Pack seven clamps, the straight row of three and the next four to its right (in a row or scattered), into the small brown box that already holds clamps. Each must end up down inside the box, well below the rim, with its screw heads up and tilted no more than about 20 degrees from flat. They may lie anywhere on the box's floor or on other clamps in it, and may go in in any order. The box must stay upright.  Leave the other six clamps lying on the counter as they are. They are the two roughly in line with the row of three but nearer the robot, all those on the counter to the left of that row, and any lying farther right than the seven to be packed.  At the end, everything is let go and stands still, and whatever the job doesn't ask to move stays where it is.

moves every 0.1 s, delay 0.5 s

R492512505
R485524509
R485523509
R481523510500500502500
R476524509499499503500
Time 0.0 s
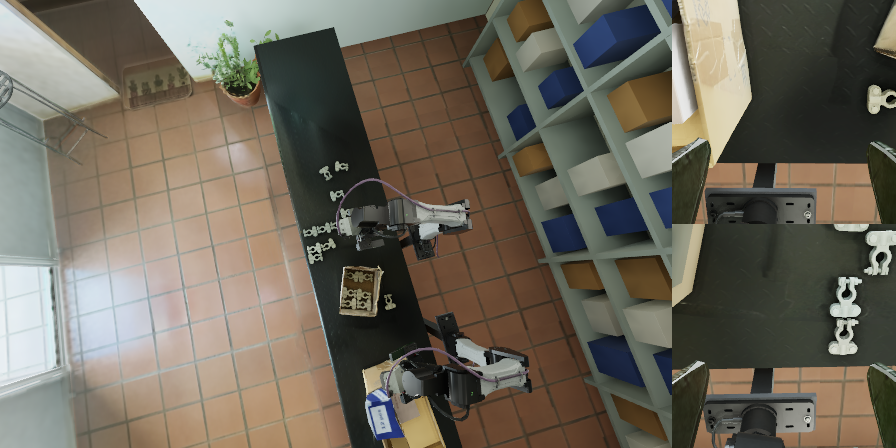C579 R524759295459591491477500597087 L551753184449585486476501597087

R476529510
R475533510499499501500
R473535509499499501500
R474534508499499501500
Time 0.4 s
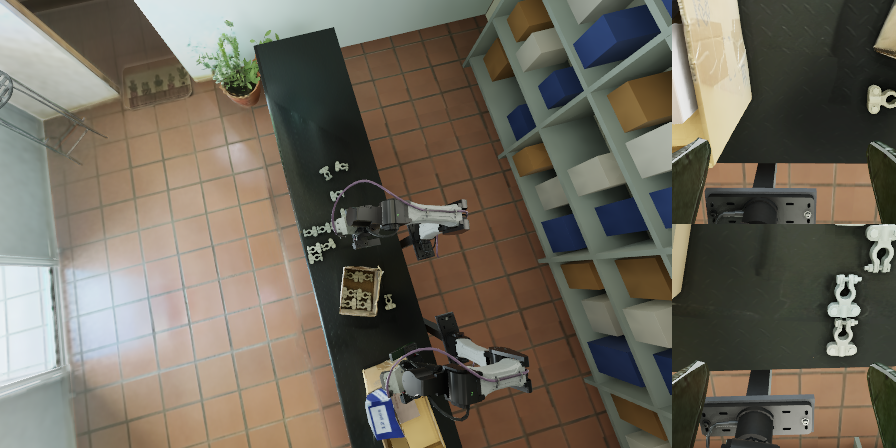C579 R522766297462592492478500598087 L551753184449585486476501597087

R474536509499499500500
R475537509
R476536509498499500500
R477537509498499500485
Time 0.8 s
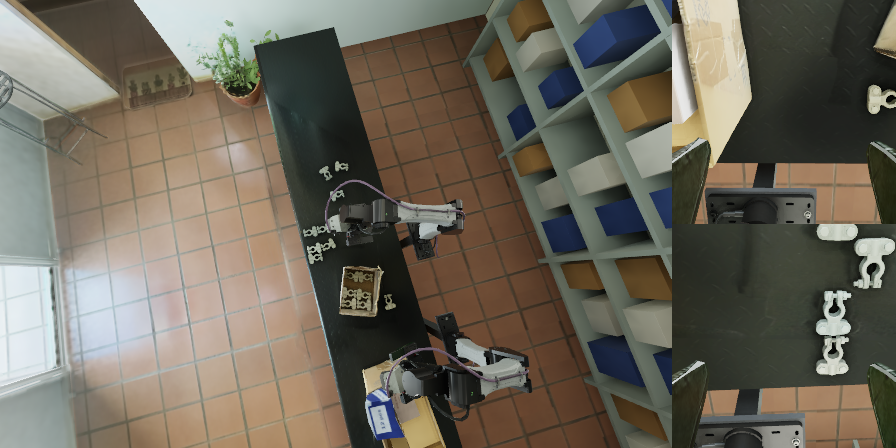C579 R516777301463593494479499598087 L551753184449585486476501597087

R476538508498499501485
R479537507498499500491
R480539507498499500484
R479538508498499501484
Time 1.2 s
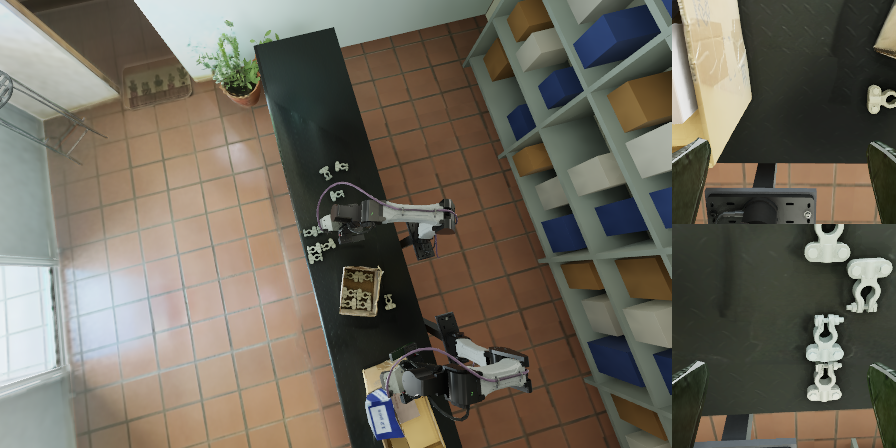C579 R511787304466594494480498598087 L551753184449585486476501597087

R482537507498499501490
R485526505
R487522503498499501491
R488519503498499502491
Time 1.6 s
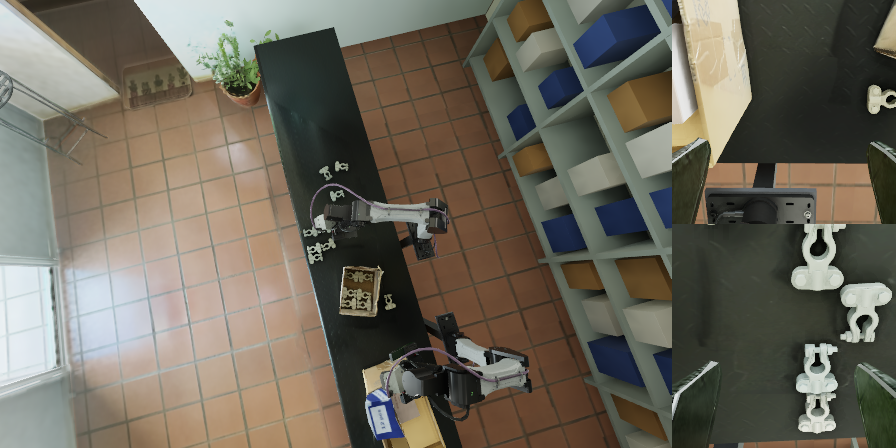C579 R506799307468595495480499598070 L551753184449585486476501597087

R491521503498499501494
R494521502
R494518502
R495516501
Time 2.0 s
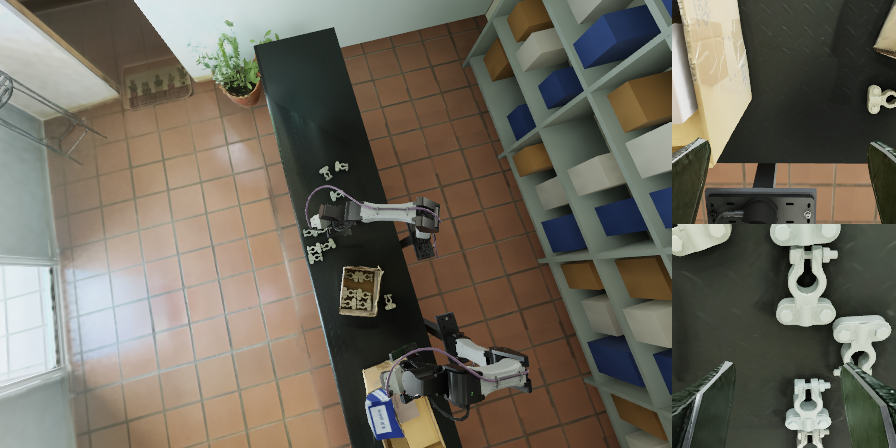C579 R502810309469595495481499598056 L551753184449585486476501597087

R496515501
R497515501
R497515501497499499500
R497513501497499499500
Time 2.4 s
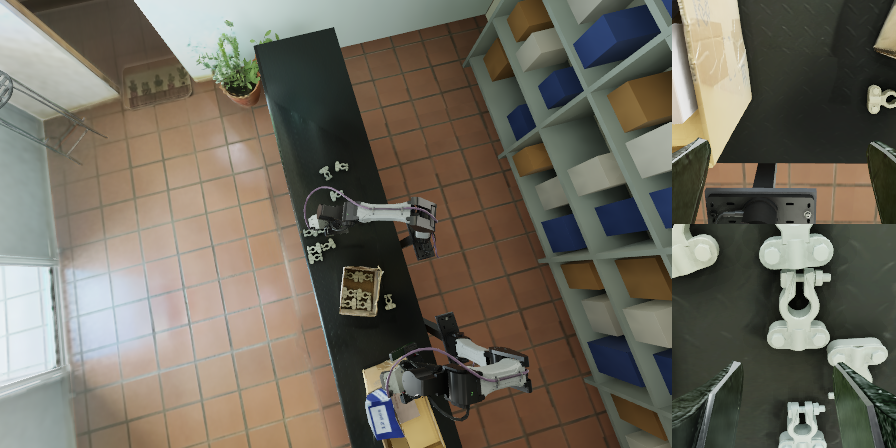C579 R499814310468595496481498598049 L551753184449585486476501597087

R499511500497499499500
R500508499
R501507499
R501506499497499498500
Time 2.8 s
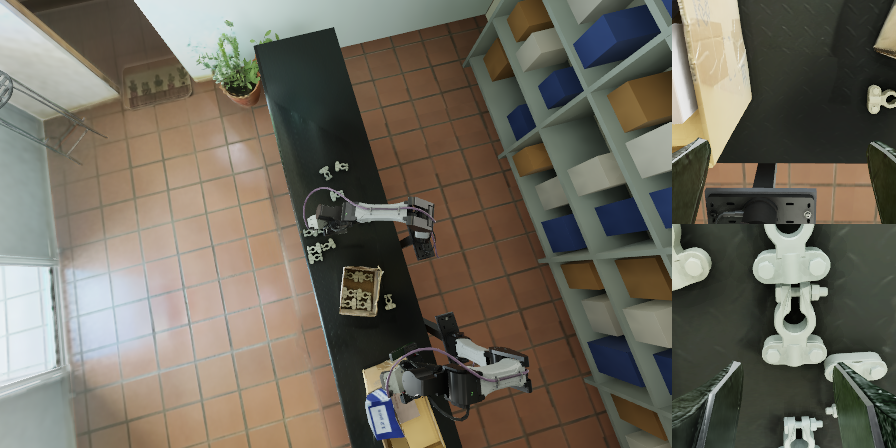C579 R498817311467594496480498598049 L551753184449585486476501597087

R502507499497499498500
R502506499
R501503499
hold
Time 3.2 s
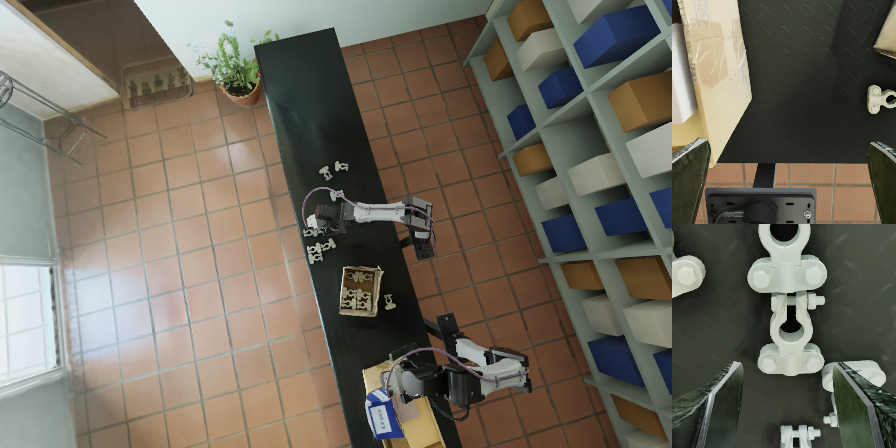C579 R497819312467594496480498598049 L551753184449585486476501597087

hold
hold
hold
hold
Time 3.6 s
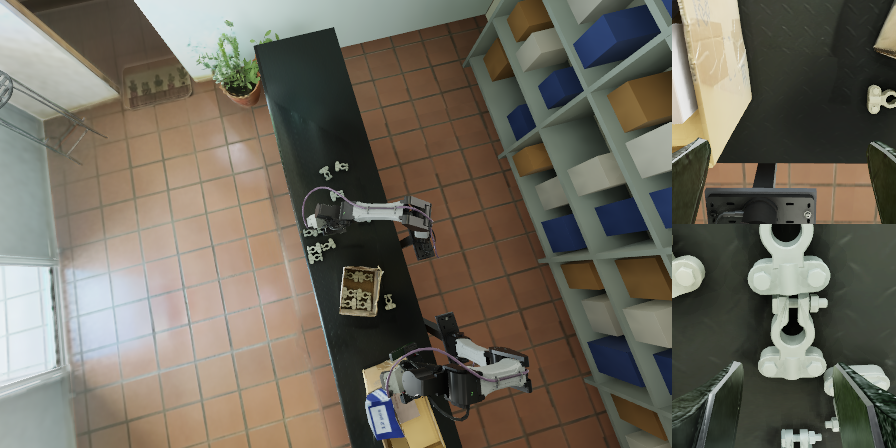C579 R497820311468594493480500598049 L551753184449585486476501597087

R501510502
R501521504501501500500
R500528504
R498528503
R494518503
R492510503501501504500
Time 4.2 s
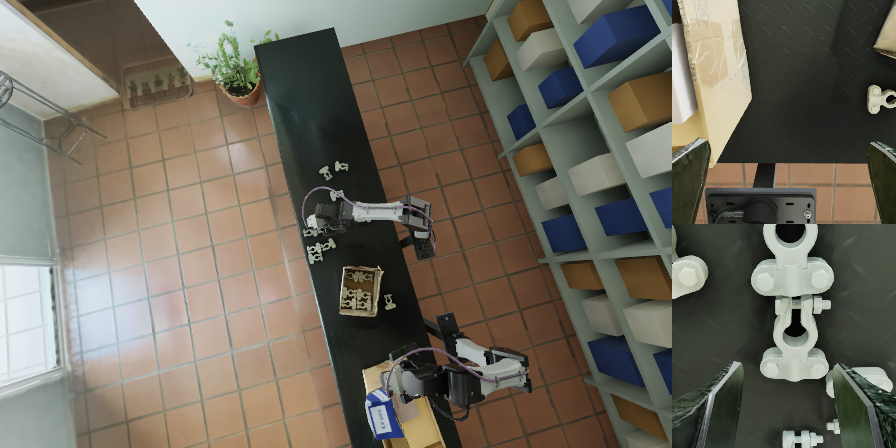C579 R497820311468595493479501598049 L551753184449585486476501597087

R493503503501501503500
R495502502
R497501501
R497500501
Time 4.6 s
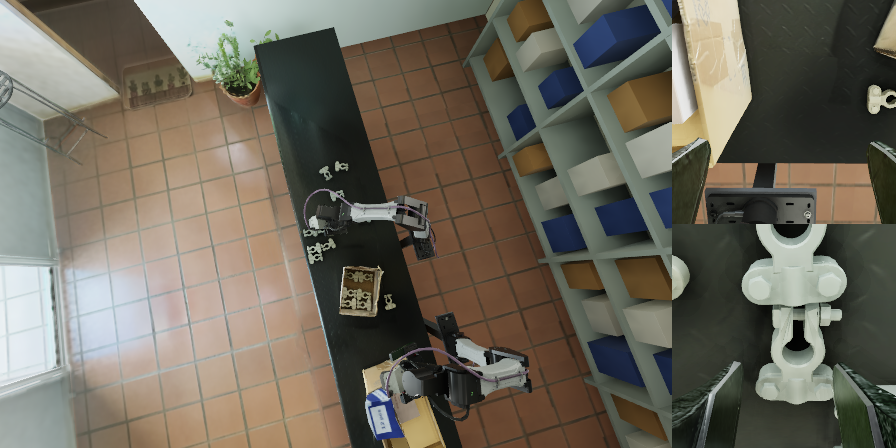C579 R499829312471595492480502598049 L551753184449585486476501597087

R498500501
R498500501
hold
hold
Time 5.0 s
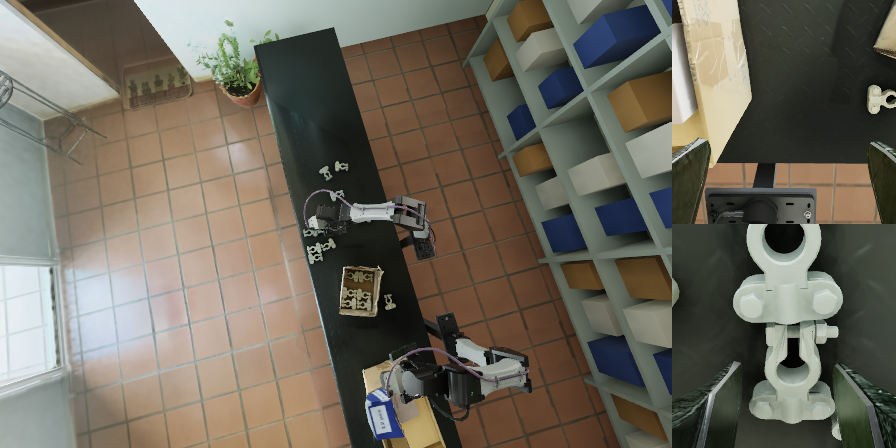C579 R498831312469595493480501598049 L551753184449585486476501597087

R500500501501500500460
R500500501501500500460
R500500501501500500467
R501500500500500500473
R501500500500500500472
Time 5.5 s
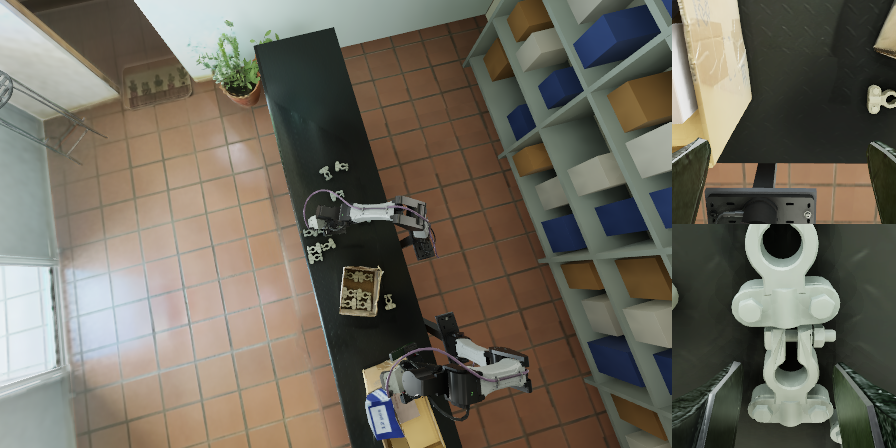C579 R498831312468595493480501598049 L551753184449585486476501597087

R501500500500500500472
R501488500
R501476500
R502457498
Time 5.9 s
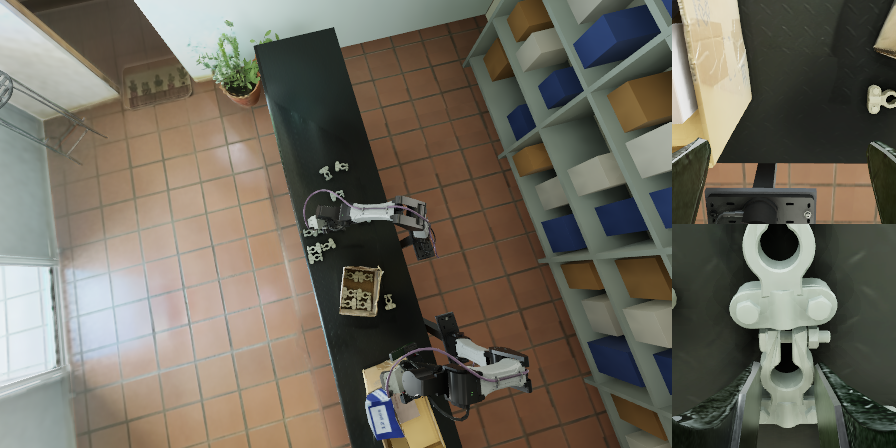C579 R497831312468595493480500598028 L551753184449585486476501597087

R501438496
R502422487501494502490
R506414478501488503490
R513422470500481502490
R520434466500476500490
R524446465499473498490
R524452465499471498490
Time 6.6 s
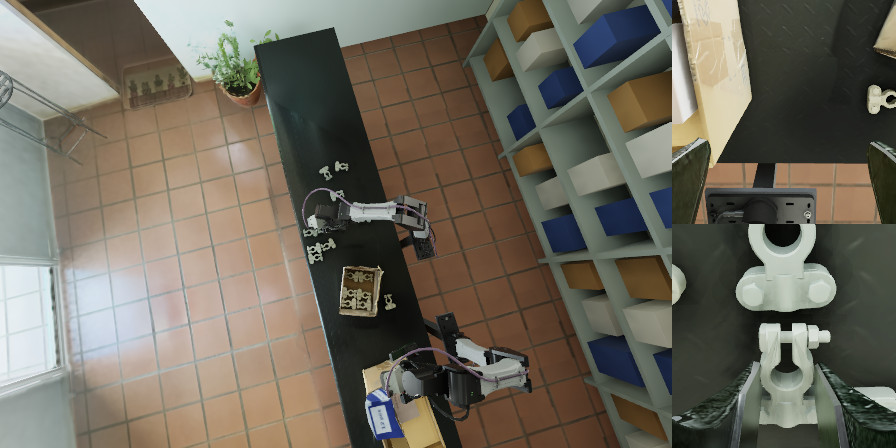C579 R497825312470595493480501598028 L551753184449585486476501597087

R523453463498470500490
R523453461498470501490
R523454460497470502490
R523456459497470502490
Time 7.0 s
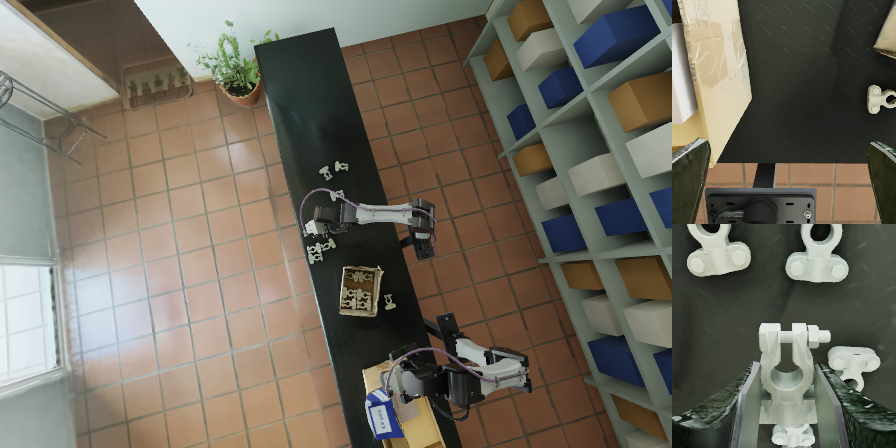C579 R497806305469594490465498594028 L551753184449585486476501597087

R525460458497470502490
R526463457497470502490
R527466457497470502490
R526467457497471502490
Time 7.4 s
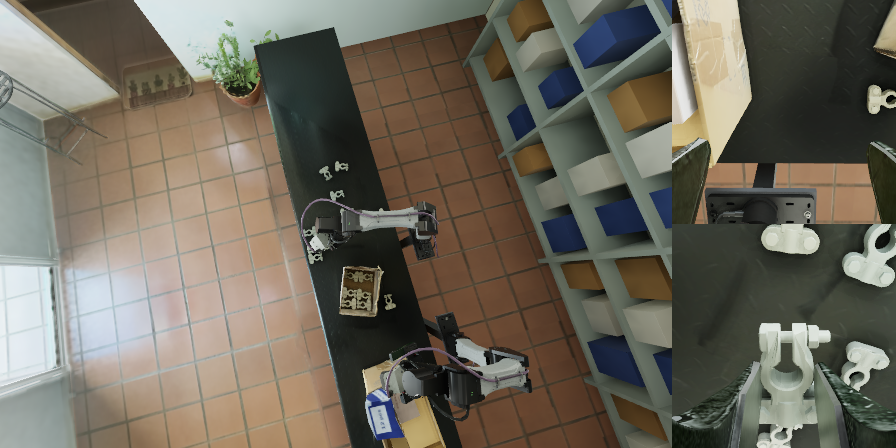C579 R502799295476595482440500580028 L551753184449585486476501597087

R526470458496471502490
R526473458496471502490
R527479457496473501490
R527482458496476501490
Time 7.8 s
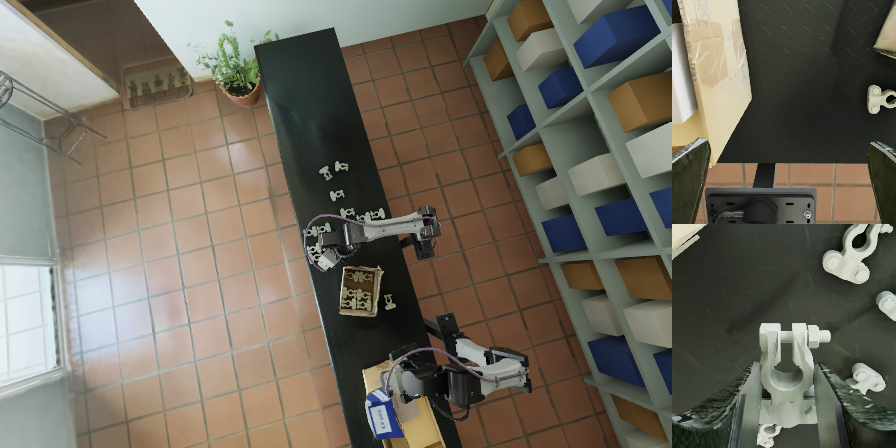C579 R506794282483596476420500560028 L551753184449585486476501597087

R524484462496480501490
R521487468497486500490
R518489474497491500490
R515490479497494500490
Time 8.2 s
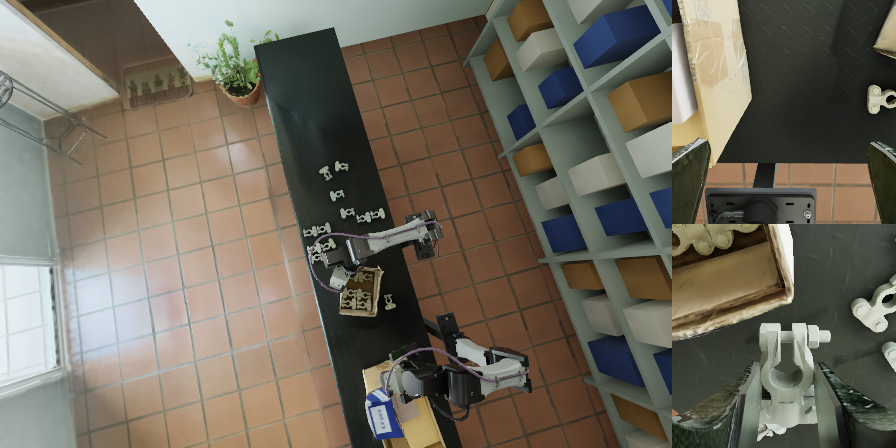C579 R511791269490595472406500535028 L551753184449585486476501597087

R512491482497496500490
R510492485497497500490
R510493486497498499490
R509494487
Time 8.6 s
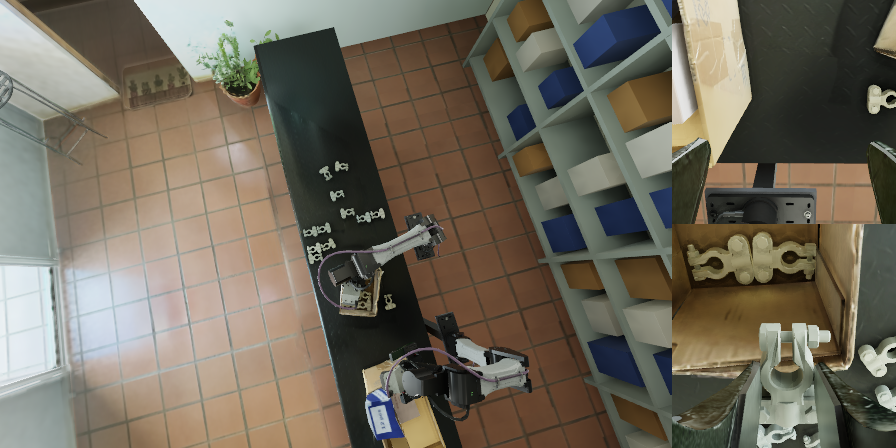C579 R517791256495595470401500515028 L551753184449585486476501597087

R509495487
R508496487
R507497487498499499490
R506497490
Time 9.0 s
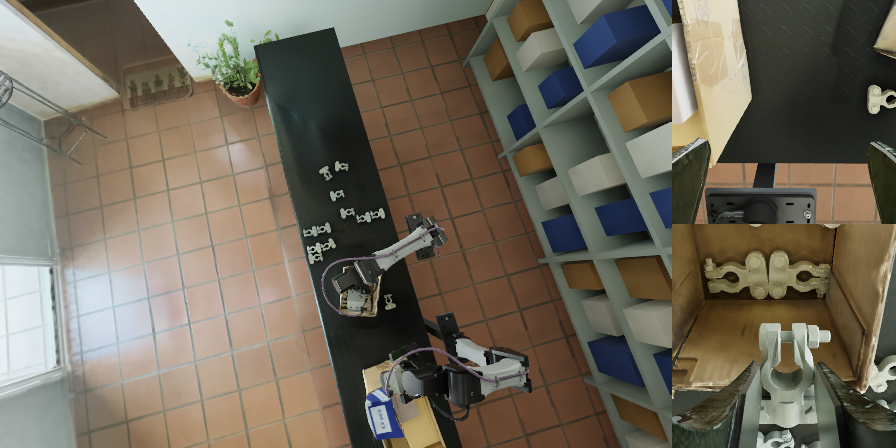C579 R519791252497595469401500510028 L551753184449585486476501597087

R505497493
R504496495
R504495495
R504495495
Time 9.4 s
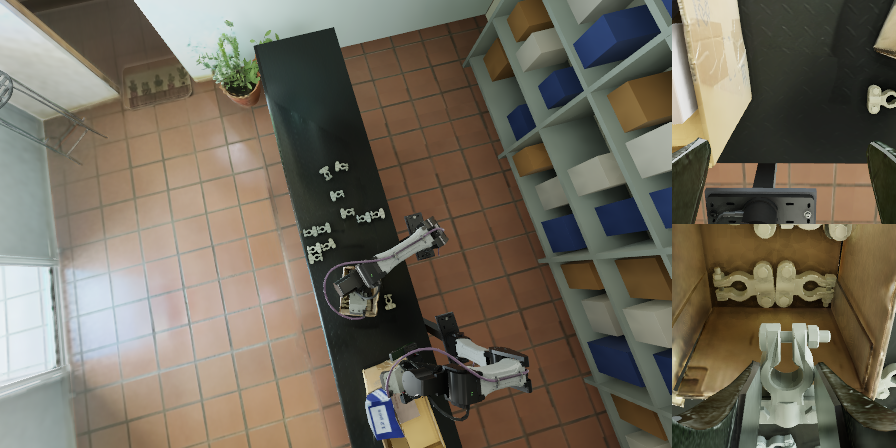C579 R520791250497595469400500509028 L551753184449585486476501597087

R504496495
R503496495
R502496496
R501496497
R501496498
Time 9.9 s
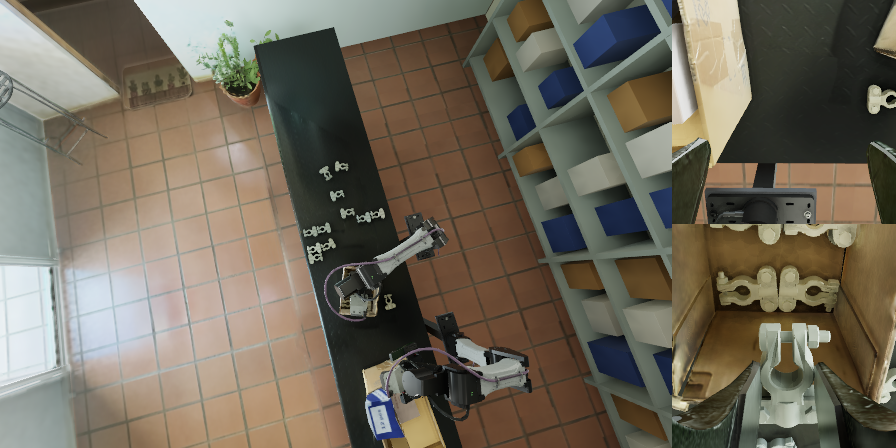C579 R521791249498595469400501509028 L551753184449585486476501597087

R500496499
R500496499
R500496499
R500497500
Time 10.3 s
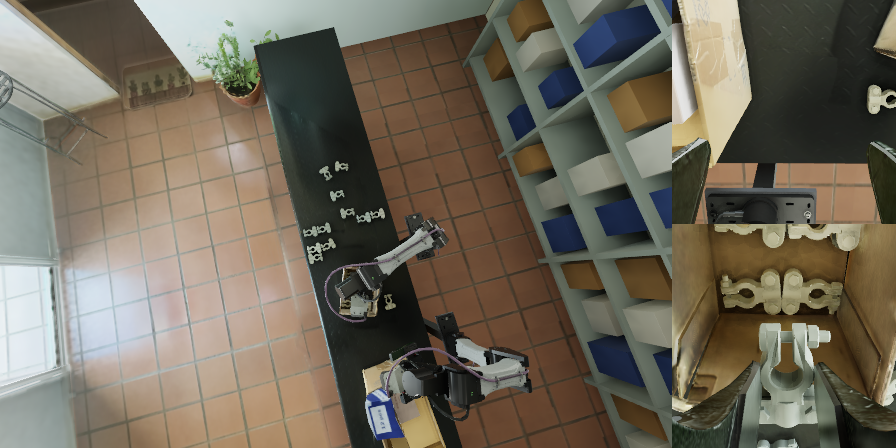C579 R522791248498595469400501509028 L551753184449585486476501597087

hold
hold
hold
R501514501499501501490
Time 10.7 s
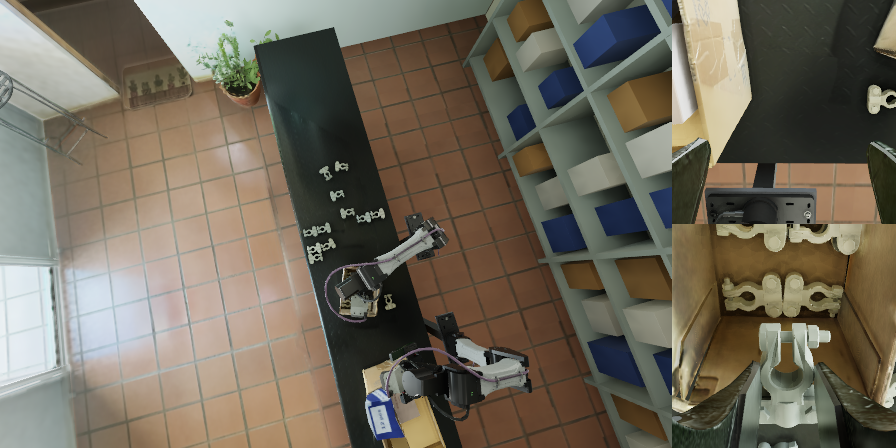C579 R522791248498595468400501509028 L551753184449585486476501597087

R502529501499502501490
R504529502
R501531501
R496530498498501505490
R498537499498501504490
R498540499498501504490
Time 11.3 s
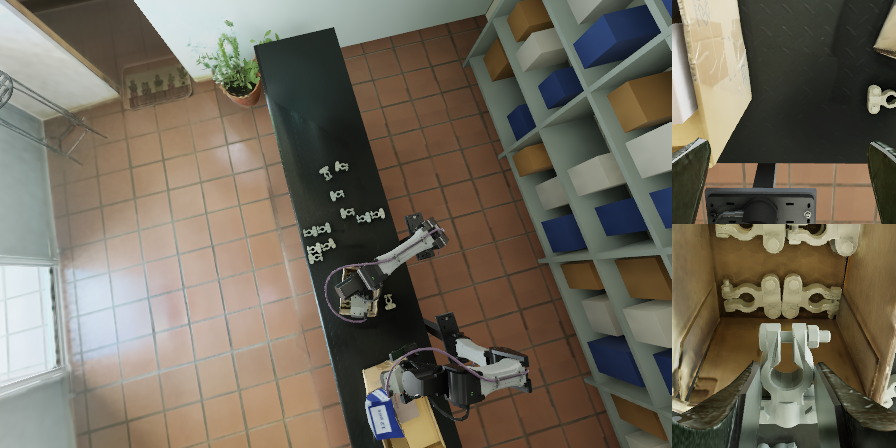C579 R522792248499595468400502509028 L551753184449585486476501597087

R495541498498501505490
R494537497497501505490
R494535497498501504490
R494535498499501504490
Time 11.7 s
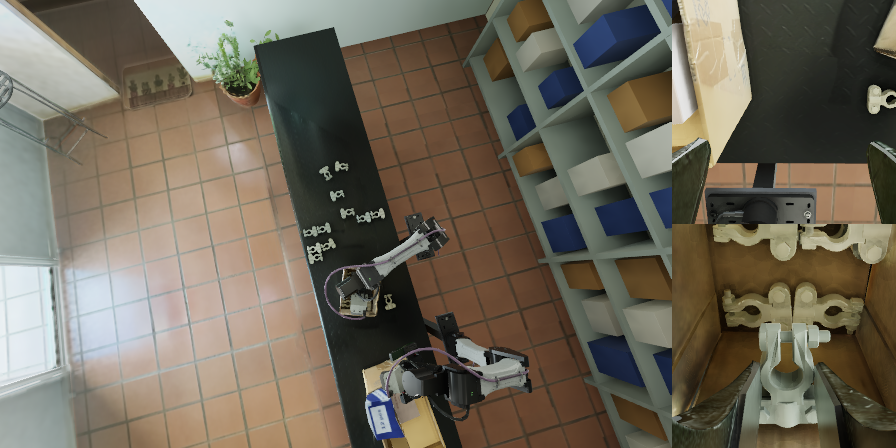C579 R524804249501595469401505510028 L551753184449585486476501597087

R496531499
R498528500
R499519501
R499514502
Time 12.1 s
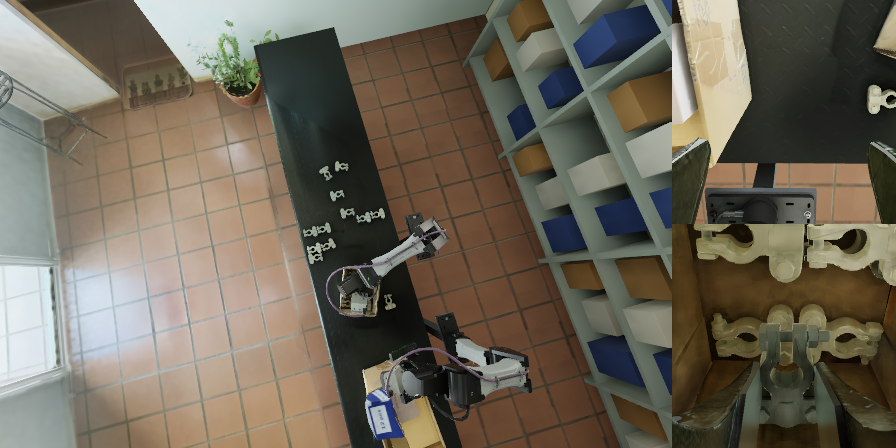C579 R524815249499595468401503511028 L551753184449585486476501597087

R501513504
R503513505
R504513505
R504513506
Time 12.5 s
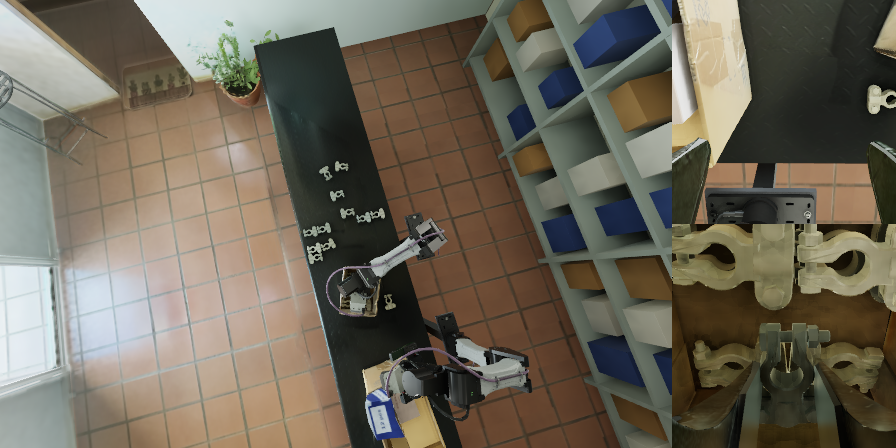C579 R523821248497594466401501511028 L551753184449585486476501597087

R504511505
R501507504
R499503502501500500514
R498501502501500500512
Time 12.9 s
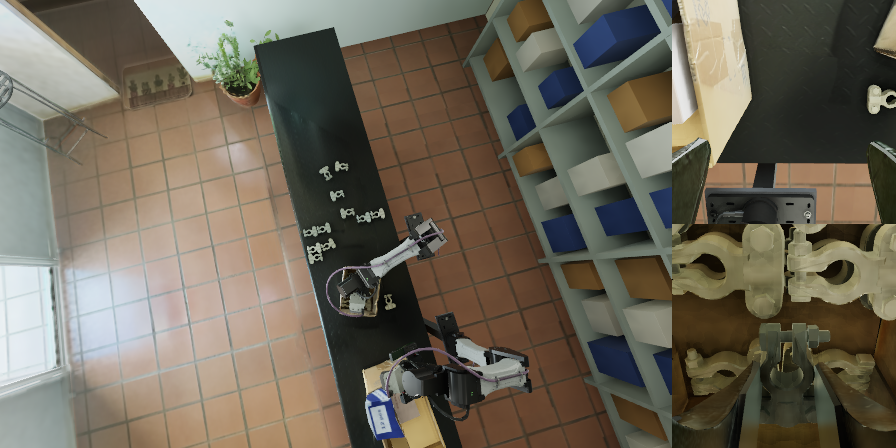C579 R522822247496594466401499511028 L551753184449585486476501597087

R499500502501500500511
R499500502
hold
hold
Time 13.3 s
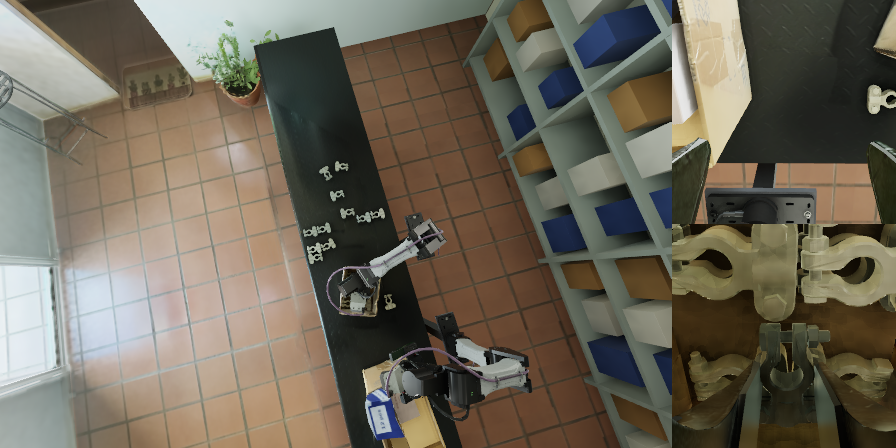C579 R523824248497594467401501511028 L551753184449585486476501597087

R499484501
R500470500
R499450499
R502435501
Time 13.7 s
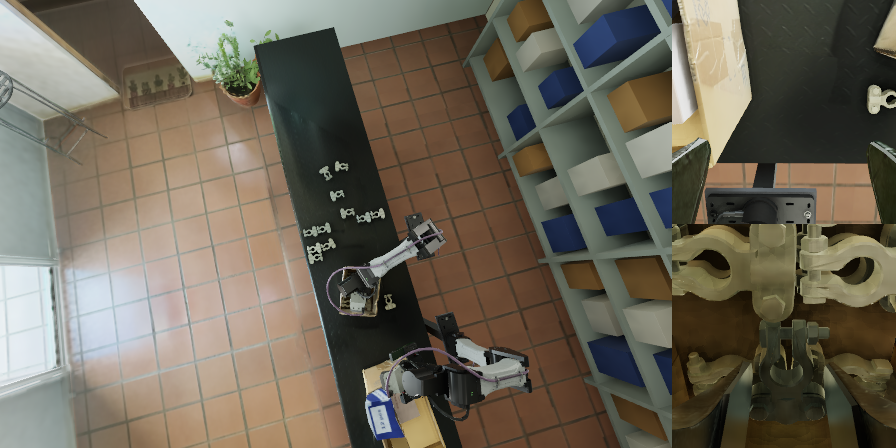C579 R523825248497594467401501511039 L551753184449585486476501597087

R506426504
R510422507
R514427509
R517434511502500497500
R519455512502499496500
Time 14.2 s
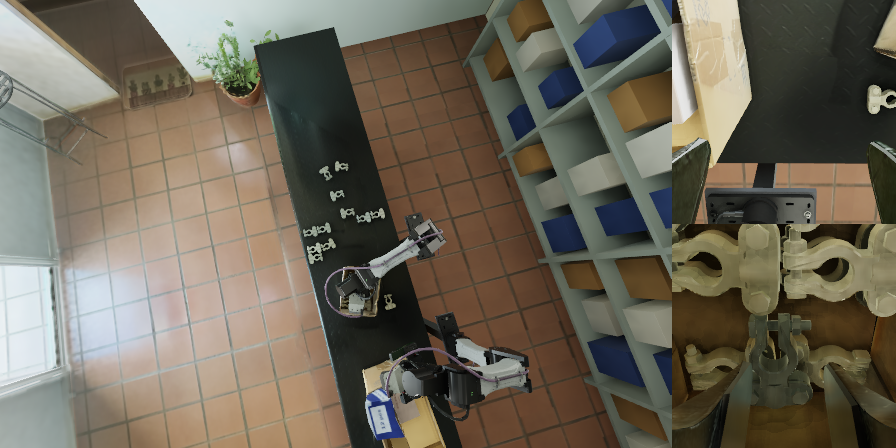C579 R520816246496594467401500511039 L551753184449585486476501597087

R519473512503500496500
R518486511502499496500
R514488508
R510487506
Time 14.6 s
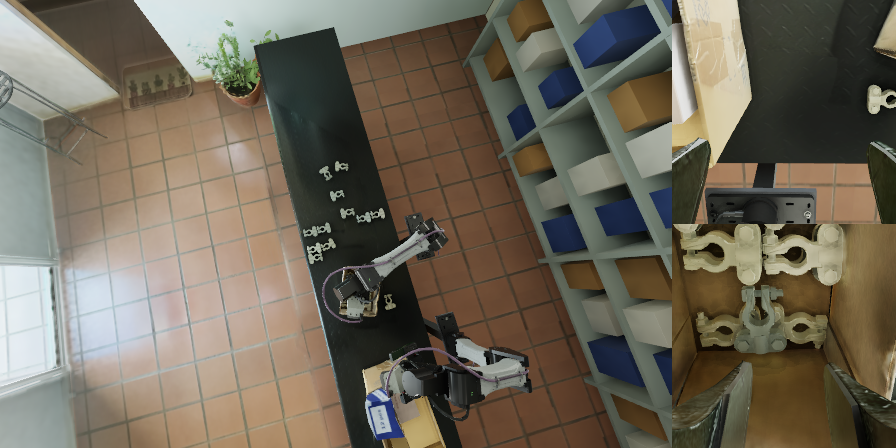C579 R518798245493593465401497511039 L551753184449585486476501597087

R509487505
R507487504
R504488502
R501492500
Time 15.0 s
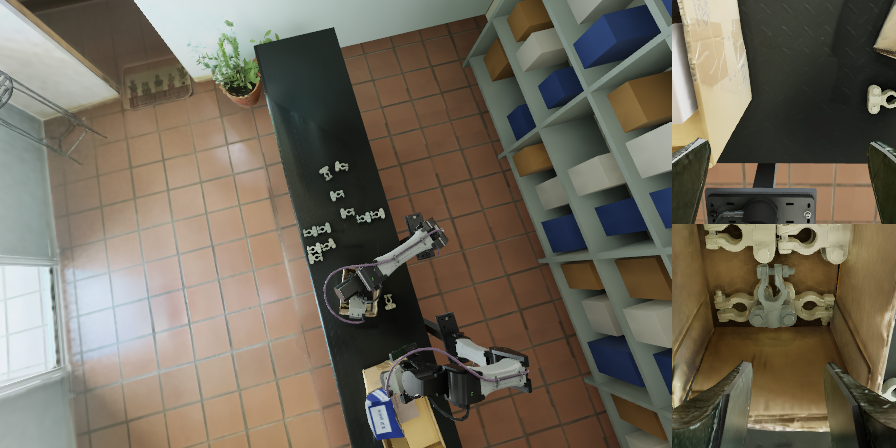C579 R520792246496594467401500511039 L551753184449585486476501597087

R500497498
R500501498
R500502498
R499502498
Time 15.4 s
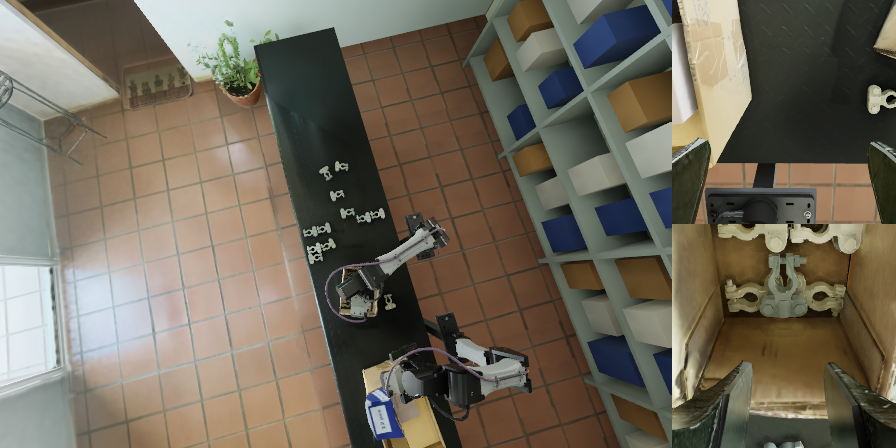C579 R522789248497594467401501511039 L551753184449585486476501597087

R499502498
R499502498
R499502498
R500502499
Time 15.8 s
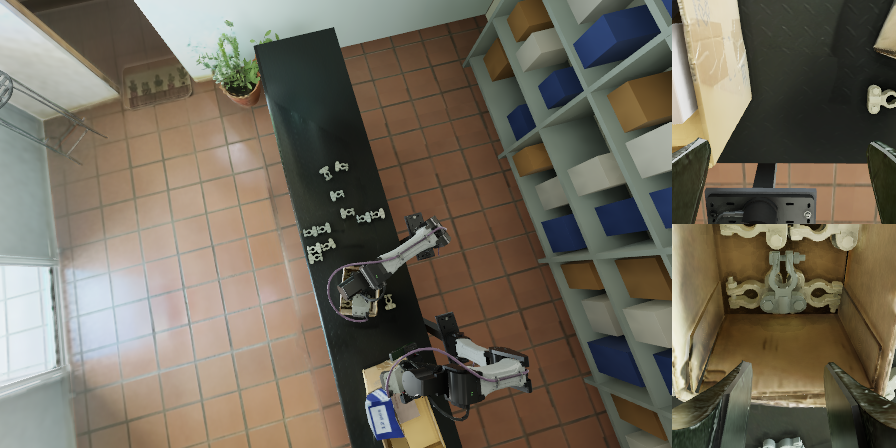C579 R523788248496594467401500511039 L551753184449585486476501597087

R500502498
R499502499
R491499511500502500500
R482497524500504500500
R481497526500505500500
R479499531501509499500
R481503532502511497500
R481505533502513496500
R479508536502518496500
R479510536501521496500
R477513537501525497500
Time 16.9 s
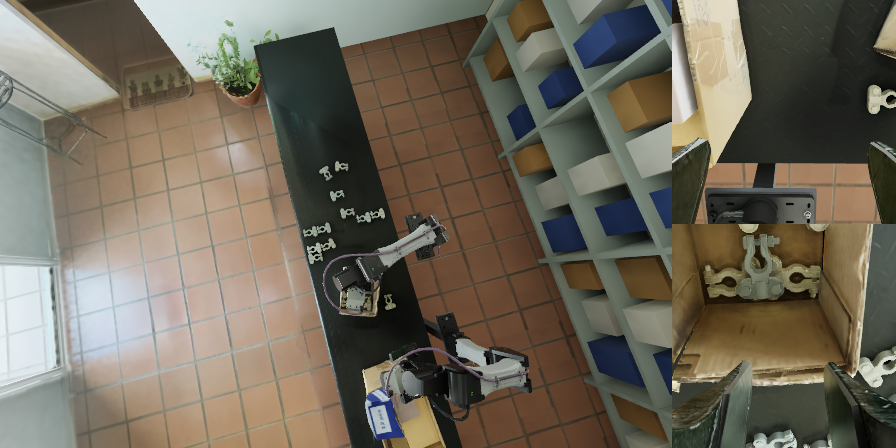C579 R517786254492594466401498516039 L551753184449585486476501597087

R474515538501528497500
R472518537501529498500
R469521537502530499500
R467524538503530500500
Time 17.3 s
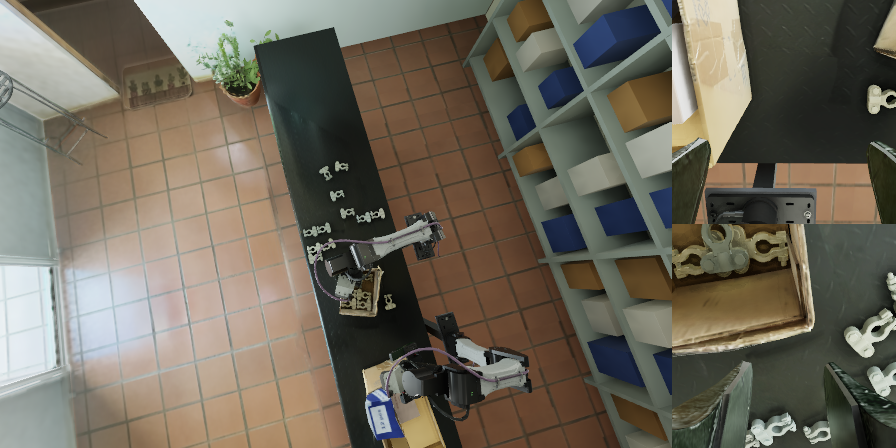C579 R510786266488594467405499532039 L551753184449585486476501597087

R468526539503531500500
R468530539503532500500
R470533539503532500500
R472538538503532499506
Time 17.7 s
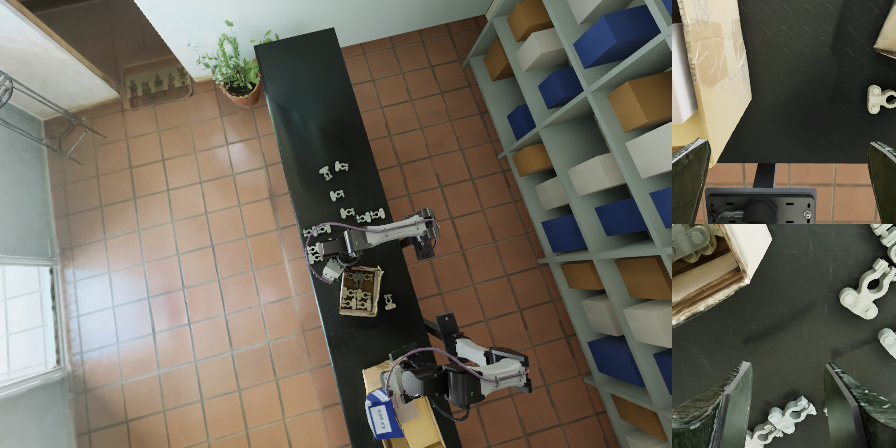C579 R505788276484594469415502552039 L551753184449585486476501597087

R473540538503532499506
R473543537504530499507
R474544536504527500500
R476542533504523500500
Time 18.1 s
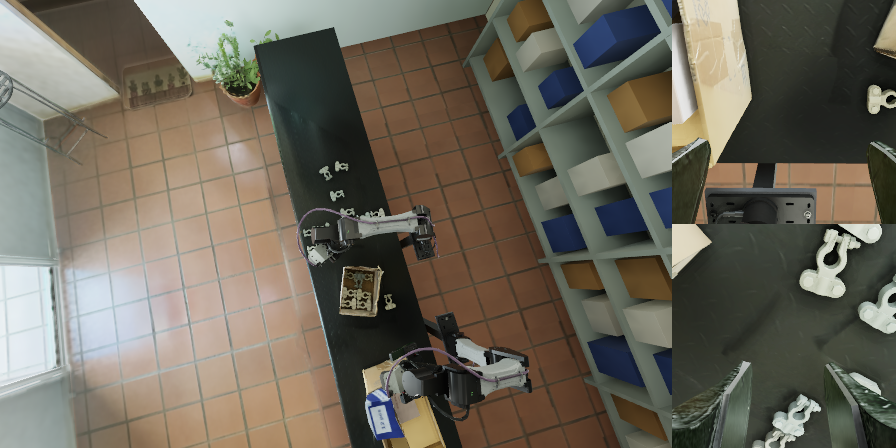C579 R497793286476594475432502574039 L551753184449585486476501597087

R483532525503517500500
R486529521503512500500
R489527519503509500500
R490530519504508500500
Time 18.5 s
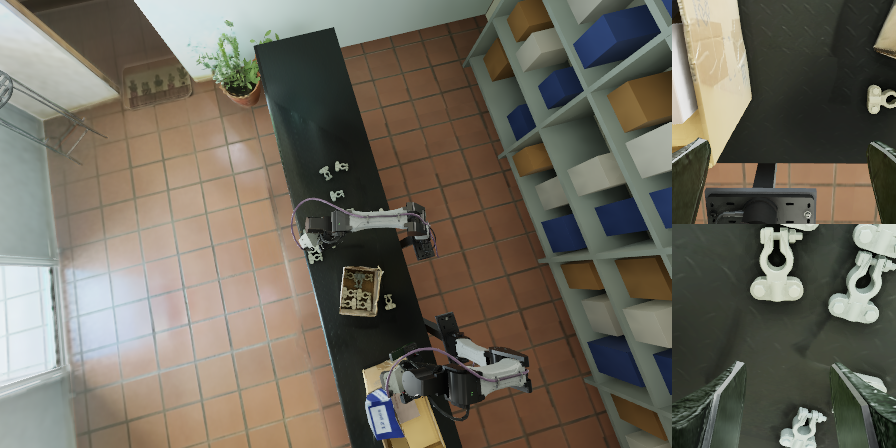C579 R490802295471594482455503589047 L551753184449585486476501597087

R492531519504507499500
R493529517503506499500
R493525516503506499500
R495524515503506499500
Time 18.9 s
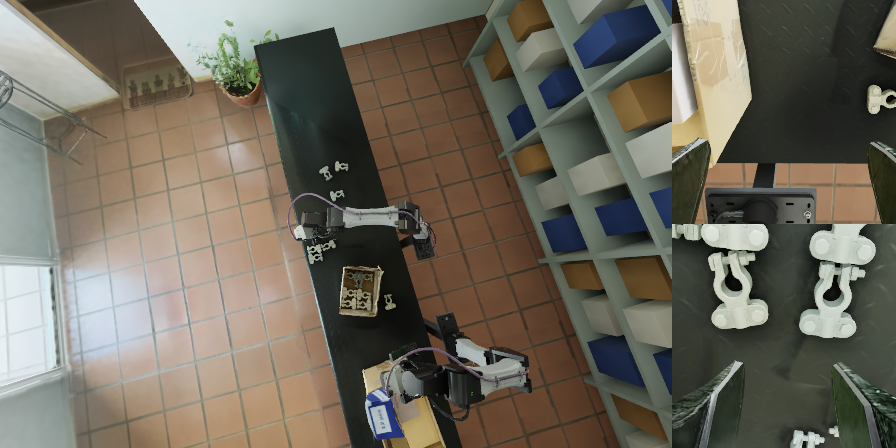C579 R486808301469594486466503594047 L551753184449585486476501597087

R496524515504506499500
R496524515504505498500
R497524515503505498500
R498522514503505498500
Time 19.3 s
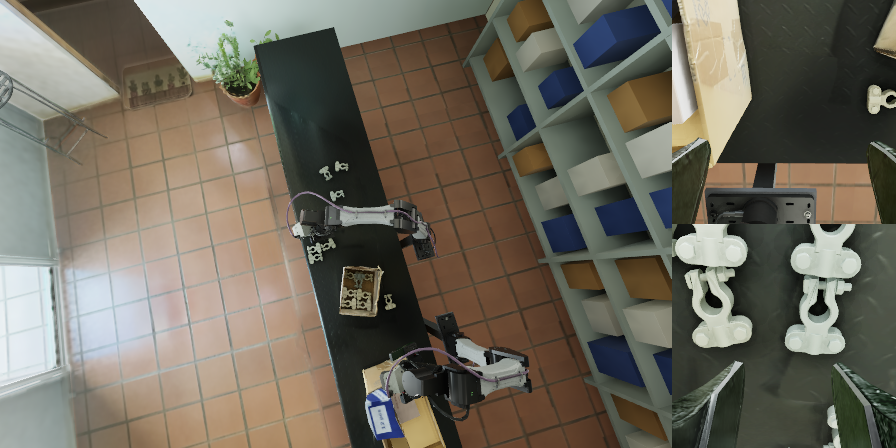C579 R484812303468594487469503595047 L551753184449585486476501597087

R498517512503505499500
R498515511504504499500
R499515510504504499500
R500515510504504499500
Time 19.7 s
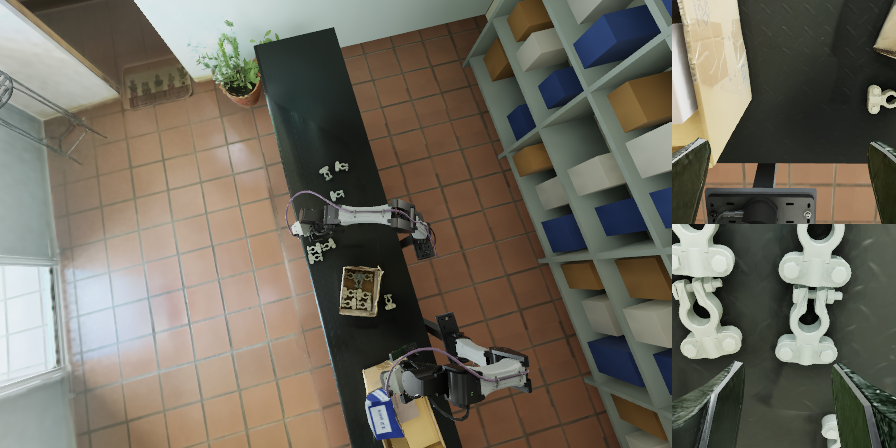C579 R482815305468594487470503595047 L551753184449585486476501597087

R500515510504504498500
R500514508503504498500
R500511507502503498500
R501505504
